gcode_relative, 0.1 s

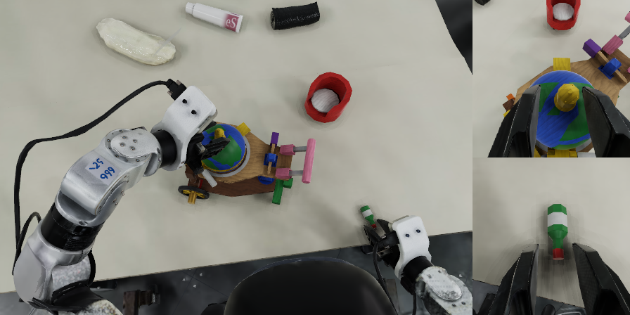R 184 -235 10, 78 20 -59, 24 -97 -1, 26. L 333 47 202, 43 -69 -59, -85 -53 0, 33. Camera 94 49 686, 37 -5 -93, -13 -99 0

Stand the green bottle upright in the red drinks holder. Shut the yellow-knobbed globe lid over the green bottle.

T1 G91 G1 X-0.2 Y-0.5 Z0.0 A0.1 B0.0 C-0.2 S17.8
T2 G91 G1 X0.0 Y0.0 Z0.0 A0.0 B0.0 C0.0 S23.7
